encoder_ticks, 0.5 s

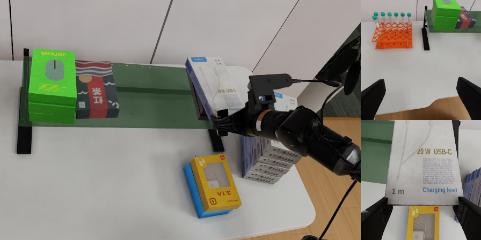R joints 21 69 -48 -26 37 36, 316 -235 239, 65 3 -76, 6 -100 1, 82. L joints -6 1 -28 -1 65 -1, 101 294 267, 84 -13 -53, -12 -99 6, 100. Camera -110 200 859, 52 -38 -76, -25 -92 29
2290,2829,1507,1755,2473,2453,82,1980,2065,1729,2033,2787,2031,100

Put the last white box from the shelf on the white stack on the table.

1891,2675,1611,2053,2450,2026,70,1980,2065,1729,2033,2787,2031,100
